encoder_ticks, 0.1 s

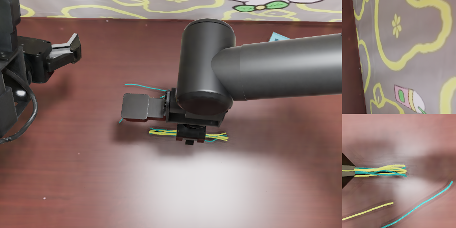R joints -82 -17 110 -100 -80 68 -7, 326 -38 39, 1 0 -100, 100 -7 1, 1. L joints -1 13 5 -142 26 83 8, 462 223 218, 81 -12 -58, -15 -99 0, 107. Camera 135 3 842, 27 0 -96, 2 -100 1
1112,1851,3303,909,1135,2825,1970,1,2033,2197,2104,432,2344,2996,2144,107

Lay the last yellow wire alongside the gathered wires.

1125,1857,3312,929,1151,2811,1976,0,2033,2197,2104,432,2344,2996,2144,107
